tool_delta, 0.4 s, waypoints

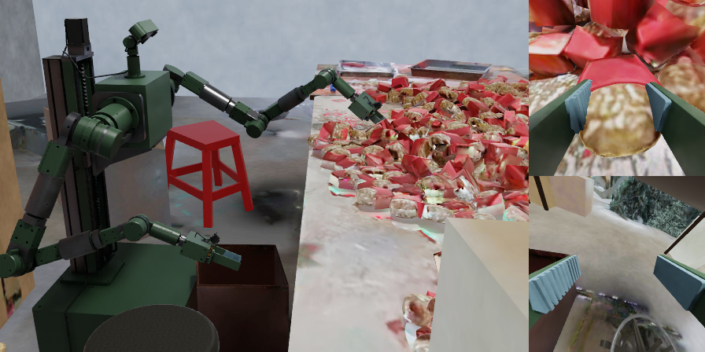R -81 743 1335, 92 37 -9, 3 -30 -95, 86. L 445 506 1908, 73 62 -28, -36 0 -93, 46. Camera 537, 0 34 94, 100 0 0

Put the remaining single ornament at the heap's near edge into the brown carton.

R500500500500500500499 L486495405498500502455
